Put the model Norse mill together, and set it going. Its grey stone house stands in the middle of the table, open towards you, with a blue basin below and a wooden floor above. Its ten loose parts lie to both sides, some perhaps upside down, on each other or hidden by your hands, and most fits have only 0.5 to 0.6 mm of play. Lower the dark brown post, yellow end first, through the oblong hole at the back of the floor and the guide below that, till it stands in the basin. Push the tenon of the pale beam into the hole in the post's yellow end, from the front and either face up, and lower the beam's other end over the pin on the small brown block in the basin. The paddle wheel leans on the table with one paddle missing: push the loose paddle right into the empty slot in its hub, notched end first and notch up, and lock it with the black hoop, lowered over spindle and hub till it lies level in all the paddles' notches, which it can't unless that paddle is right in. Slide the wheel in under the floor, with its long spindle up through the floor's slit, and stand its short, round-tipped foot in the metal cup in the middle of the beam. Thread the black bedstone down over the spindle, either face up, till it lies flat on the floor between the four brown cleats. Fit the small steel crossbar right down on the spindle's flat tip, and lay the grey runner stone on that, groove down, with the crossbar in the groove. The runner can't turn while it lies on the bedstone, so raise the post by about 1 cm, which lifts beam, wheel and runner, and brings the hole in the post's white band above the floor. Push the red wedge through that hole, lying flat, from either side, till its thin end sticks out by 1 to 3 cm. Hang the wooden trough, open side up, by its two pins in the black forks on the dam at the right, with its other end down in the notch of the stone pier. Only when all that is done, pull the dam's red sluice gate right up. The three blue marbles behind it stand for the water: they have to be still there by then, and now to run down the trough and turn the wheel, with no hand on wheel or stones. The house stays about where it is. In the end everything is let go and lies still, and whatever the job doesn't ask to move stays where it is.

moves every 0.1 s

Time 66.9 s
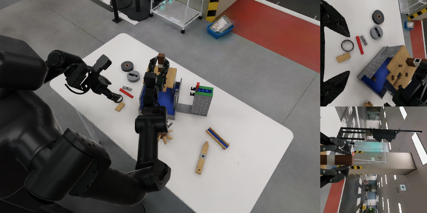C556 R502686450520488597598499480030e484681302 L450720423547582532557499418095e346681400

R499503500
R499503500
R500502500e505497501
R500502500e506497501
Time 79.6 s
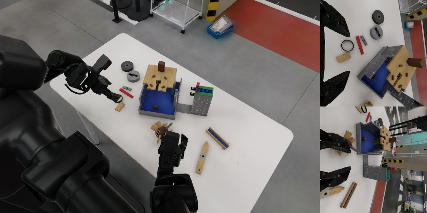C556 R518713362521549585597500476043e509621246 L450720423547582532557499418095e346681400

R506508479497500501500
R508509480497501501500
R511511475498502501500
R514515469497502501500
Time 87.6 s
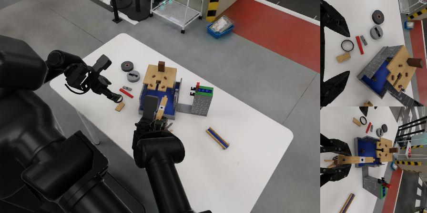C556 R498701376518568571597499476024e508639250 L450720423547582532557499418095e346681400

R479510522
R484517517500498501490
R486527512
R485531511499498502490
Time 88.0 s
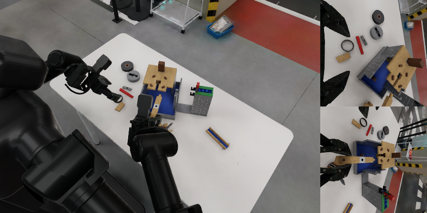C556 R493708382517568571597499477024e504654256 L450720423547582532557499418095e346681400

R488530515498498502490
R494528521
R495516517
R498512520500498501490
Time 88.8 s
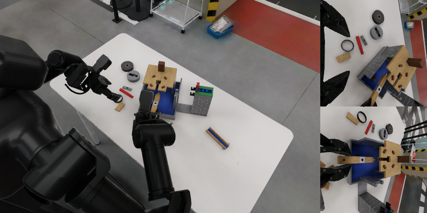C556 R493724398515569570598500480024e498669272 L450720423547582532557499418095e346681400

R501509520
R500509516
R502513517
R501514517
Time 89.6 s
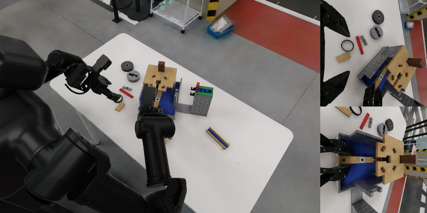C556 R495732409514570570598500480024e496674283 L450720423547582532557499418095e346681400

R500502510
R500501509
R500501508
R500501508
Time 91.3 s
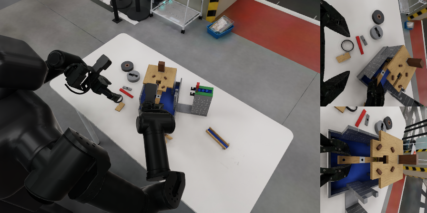C556 R496733415514569571598500480024e496675288 L450720423547582532557499418095e346681400

R500500503
hold
R499501501
hold
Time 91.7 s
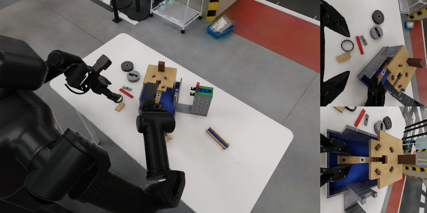C556 R496733416514569571598501480024e496675289 L450720423547582532557499418095e346681400

R499500501
hold
R500500501
hold
R500501501
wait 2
R500501501
R500501502
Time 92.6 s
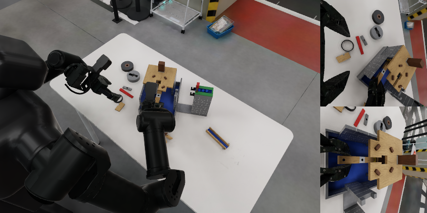C556 R496734417514569571598500480024e495675290 L450720423547582532557499418095e346681400

R500501502
R500500503
R501500503501500500490
R501501503
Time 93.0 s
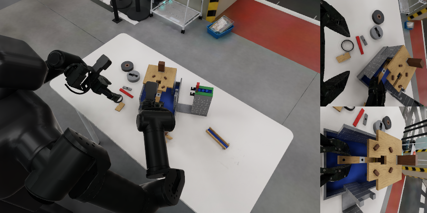C556 R496734418514569571598500480024e495675291 L450720423547582532557499418095e346681400

R501501504
R501501505
R501500504
R500500503
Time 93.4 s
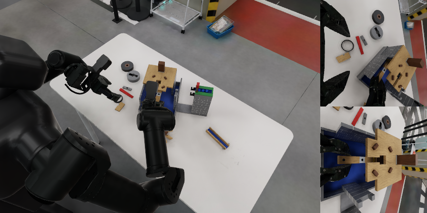C556 R496734419514569571598501480024e495675292 L450720423547582532557499418095e346681400

hold
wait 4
R500500499
R500500499501500499490
R500501500
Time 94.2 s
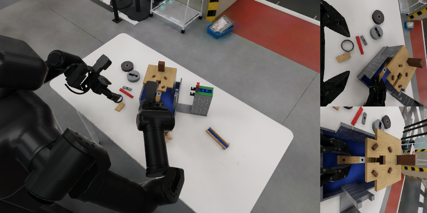C556 R496734419515568572598500480024e495675292 L450720423547582532557499418095e346681400

R499501500501500500490
R500501500
R500502499501500500490
hold
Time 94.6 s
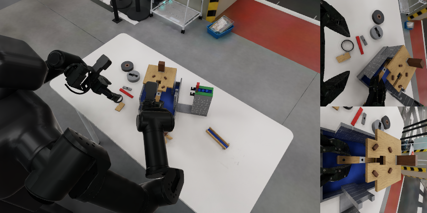C556 R496734419514568572598501480024e495675291 L450720423547582532557499418095e346681400

R500502499501500499490
hold
hold
hold
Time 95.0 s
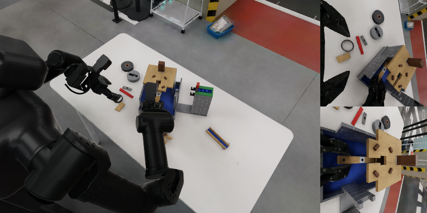C556 R496735419515567573598500480024e495675291 L450720423547582532557499418095e346681400

R500501499501500500490
hold
R500502499501500500490
R500501501
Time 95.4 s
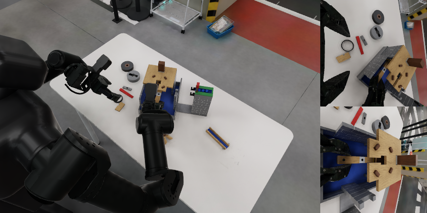C556 R496735419515566574598500480024e494676290 L450720423547582532557499418095e346681400

R500503500502500500490
R501502501
R500504499502500499490
R500503500
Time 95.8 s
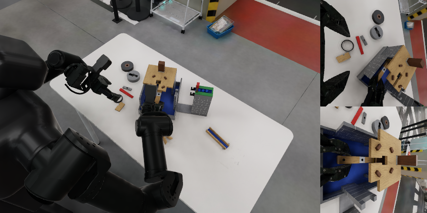C556 R496736419515564575598500480024e494676289 L450720423547582532557499418095e346681400

R500500500
R500500500
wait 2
R500500500500500500514 L497507492504495496490
R500500500500500500514 L493514484508490493490
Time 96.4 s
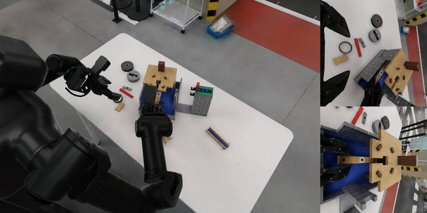C556 R496736419515564576598500480028e494676288 L450721424549577541562502422091e343682395

R499489493500500500512 L489521469506489493482
R497477485500500500506 L490521468505489493486
R498471480501499500500 L490521467505490493481
R497472478 L490522468505489493487
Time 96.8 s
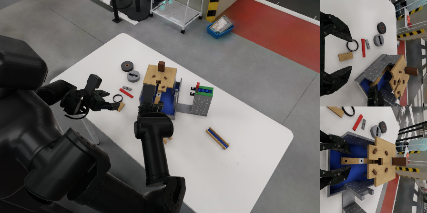C556 R494727414514563576598501481037e496673282 L446727416548565559576503435070e332684378

R499485485 L493517475501494497492
R496489482503496501500 L495516478501496498487
R492487473505494502500 L495510488505493495489
R495487467504494501500 L493517478503494496492
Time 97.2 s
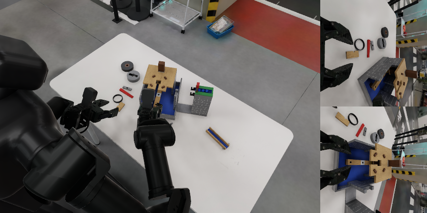C556 R492721407509560580599503486037e499669273 L444731411546559566581501442058e329684369

R495490466504493501496 L496518486503494497490
R501493464504494501500 L499519492502494497492
R502497465503495501500 L501516496502495497495
R505499465503494501500 L500510496
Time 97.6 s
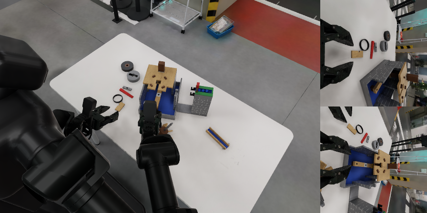C556 R490716393499553585600507497034e502656256 L443737408543553573586500449049e331684363

R507500463503494501500 L500505497
R510502462502495501500e504465473
R510505462502495501500e503465479
R512505462503495501500
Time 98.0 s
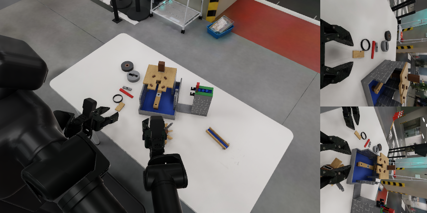C556 R492714379490546588599509507034e504642246 L443738408543553573586500449049e331685362

R512507461502494501500
R513508462502494501494
R514508462502494501494
R512509465502495501495
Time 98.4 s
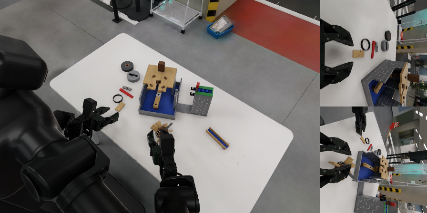C556 R497715365480540589598511517029e506632244 L443738408543553573586499449049e331685362

R514514467503494501500
R516517467504493502500
R514515477502497501500
R515520489502497501500
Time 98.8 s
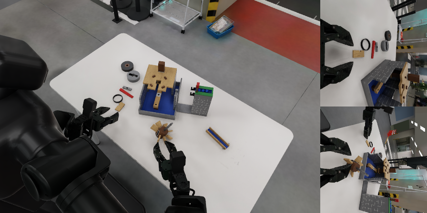C556 R501720354471535589596512526028e504635243 L443738408543553573586499449049e331685362

R515523495504494502500
R520522499505496502500
R515512502503499500500
R510510506502500500495
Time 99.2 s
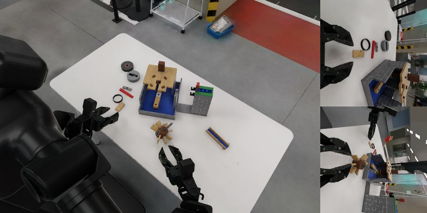C556 R506727353465530589594513533027e499649245 L443738408543553573586499449049e331685362

R506510507502498500495
R505511508
R504509506501499501500
R503508505
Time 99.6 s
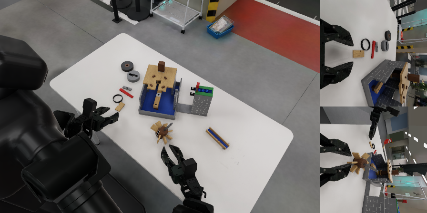C556 R507730355462528588593513536024e497655248 L443738408543553573586499449049e331685362

R504508505501500500500
R502507504
R502507504501499501500
R502506503
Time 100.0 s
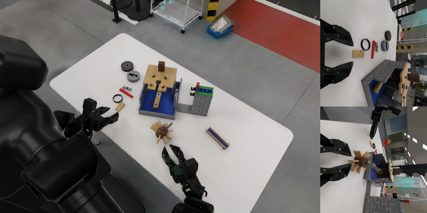C556 R508734357461527588592513537024e495660251 L443738408543553573586499449049e331685362

R502503503
hold
hold
hold
R498503506 L503503505
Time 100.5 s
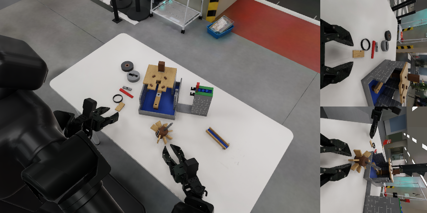C556 R508734358461526588592513537024e495661252 L443738407543553573586499449049e331685362

R496504511 L505505509
R496503510 L504503510
R497502508 L504503510500499500500
R497503507 L504504509
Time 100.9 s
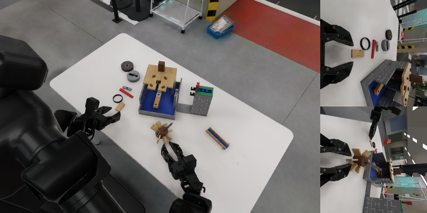C556 R507735361461527588592513537024e495663254 L445740410543554572586499449049e333686363

R496502507 L504503509
R497503507 L503503508
R498502505 L502501506
R498502506 L502501507
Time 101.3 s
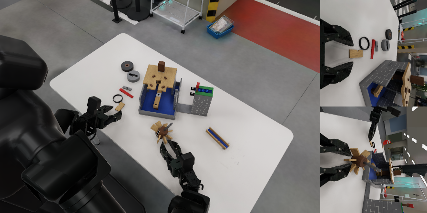C556 R505736364461526588592513537024e494664255 L446741412543554572586499449049e335686364

R498503506 L503503507
R498502504500500500477 L502502506500499501460
R500501501500499500477 L501500504500499500460
R501501500500500500485 L501498503500499500461
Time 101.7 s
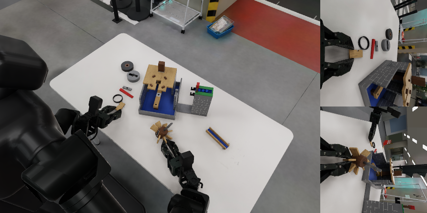C556 R505736365460526588592513537006e494665256 L447742413542554573587499450027e336687364

R501500500500500500495 L500499502500500500474
R500500500500500500495 L500499502501500500474
R500500500500500500495 L499499503501500500474
hold
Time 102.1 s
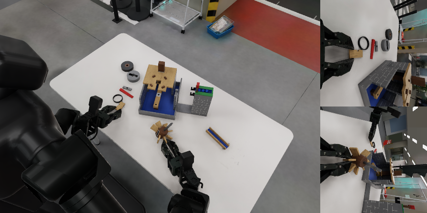C556 R505736365460526588592513537006e494665256 L447742413542554573587500450027e336687364

hold
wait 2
R499487500 L500486500
R499474500 L500473499502501501490
R490474504499505495495 L501475496506506502490
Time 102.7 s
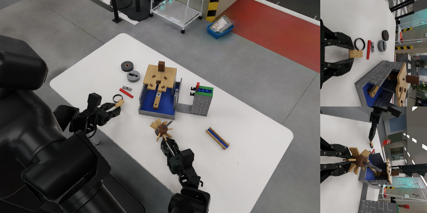C556 R505731366464527589593511534006e496660252 L447736414543552574586502449027e334686366

R481482508498509491495 L501485493510511504490
R466486507497509491495 L500492490512513506490
R467487508497511490495 L500493490513513506490
R464486509498510490495 L500493489513513506490
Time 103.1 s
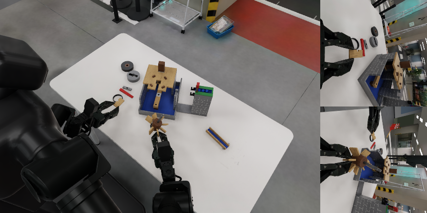C556 R496726370485536592598496517006e498650245 L446731411552542574575520437027e330684373

R464487509498510490495 L500493489513513506490
R464487510497511491495 L501493489513513506490
R464487511498512491495 L500494489512513507490
R463485512499511490495e478524497 L500494489512513507490
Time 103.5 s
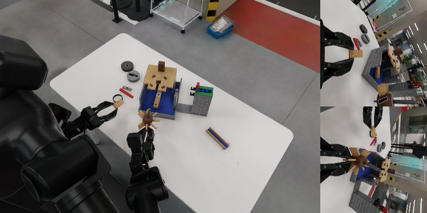C556 R484722374509541591598479499006e494652243 L446728408562533571560539430027e327681380

R463486512498511491495 L500493490513513506490
R465484513499513492495 L500493490513513506490
R464483515499513491495 L500494489513513506490
R476488511500506496495 L500493489513513506490
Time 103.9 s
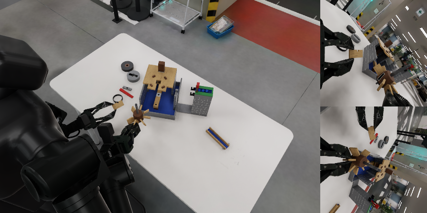C556 R472718378531541586592465484006e482666245 L446725404572525565542558430027e324677388

R488492507 L499494489513513507490
R501498501 L499493490513513506490
L500493490513513506490
L499494490513513507490e494489513
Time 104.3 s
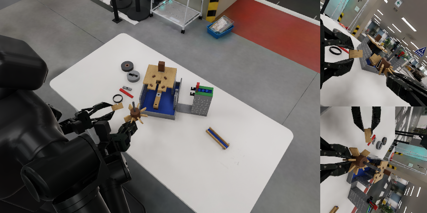C556 R471717379530541586592466484006e480667246 L446721401581520555523574437027e323673395

L499494490512513506490e494489512
L498495490512513506490
L498494490513513507490
L499493490513512506490
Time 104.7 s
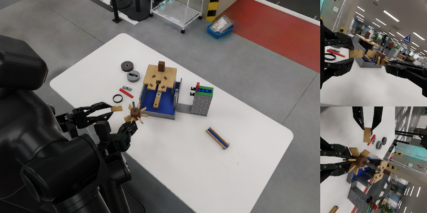C556 R471717379530541586592466484006e480667246 L446718397589519542505587451027e321668401

L499494490513512506490
L503496491511511506490
L508496491509510505490
L512496494505506502490
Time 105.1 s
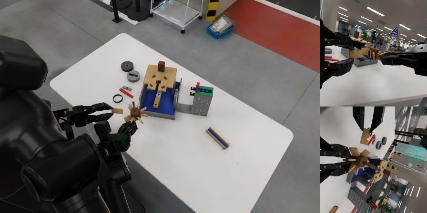C556 R471717379530541586592466484006e480667246 L448716394593520532492593464027e322665405

L511499497
L510500497
L508501496
L508500497
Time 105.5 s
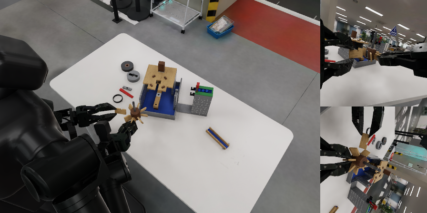C556 R471717379530541586592466484006e480667246 L452716393593520531492593465027e324667405

L508500497501500500490
L507500497
L506502496
L504501498
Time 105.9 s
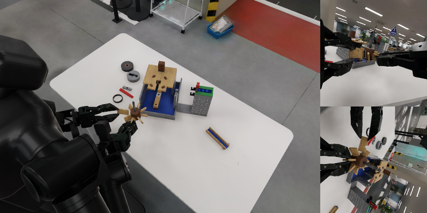C556 R471717379530541586592466484006e480667246 L454716393593519531492594466027e326669404

L502501499
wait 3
L500501498
L500501497
L503500497
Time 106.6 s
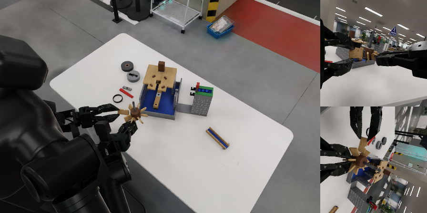C556 R471717379530541586592466484006e480667246 L455716392593519531492594466027e327670404

L505500498
L504500499
L502500500
L502500500
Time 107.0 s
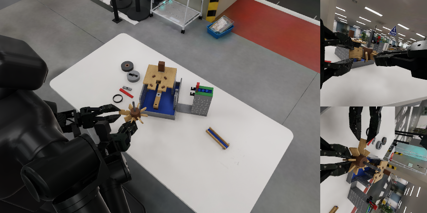C556 R471717379530541586592466484006e480667246 L456716392593519531492594466027e328671403

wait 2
L501500500
hold
L501499499
hold
